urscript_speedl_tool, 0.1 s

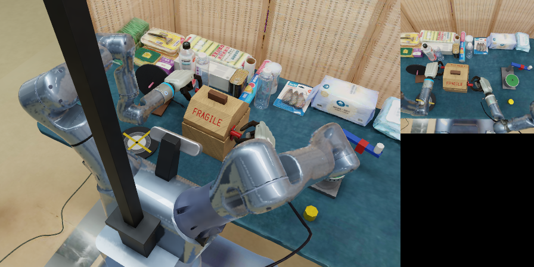R 125 841 724, -78 27 56, 57 -5 82, 31, tips -18 96 117, -36 120 140, -40 79 99, -55 78 85, -68 79 71. L -8 846 918, 62 78 3, 34 -31 89, 40, tips -5 94 123, 12 124 148, 17 79 86, 33 80 75, 51 81 70. Camera 963, 0 76 65, 100 0 0

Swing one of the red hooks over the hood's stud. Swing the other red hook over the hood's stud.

speedl(in_tool([-0.022, -0.032, -0.070, -0.03, -0.03, -0.02]), a=5) # right
rq_move(169) # right
set_thumb([0.000, 0.000, 0.000]) # right
set_index([0.000, 0.000, 0.000]) # right
set_middle([0.000, 0.000, 0.000]) # right
set_ring([0.000, 0.000, 0.000]) # right
set_little([0.000, 0.000, 0.000]) # right
speedl(in_tool([0.019, 0.032, -0.005, 0.00, 0.00, 0.00]), a=5) # left
rq_move(158) # left
set_thumb([0.000, 0.000, 0.000]) # left
set_index([0.000, 0.000, 0.000]) # left
set_middle([0.000, 0.000, 0.000]) # left
set_ring([0.000, 0.000, 0.000]) # left
set_little([0.000, 0.000, 0.000]) # left
